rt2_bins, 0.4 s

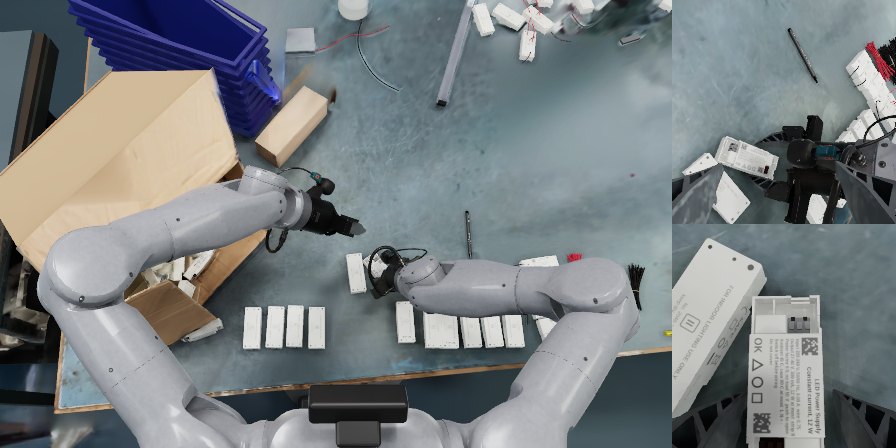R 380 -101 19, 35 24 -91, 58 -81 1, 46. L 418 -12 228, 7 -67 -74, -49 -67 56, 61. Camera 50 34 1220, 36 -1 -93, 0 -100 1

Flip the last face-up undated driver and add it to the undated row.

0 127 128 137 128 128 128 182 128 103 131 93 145 128 55
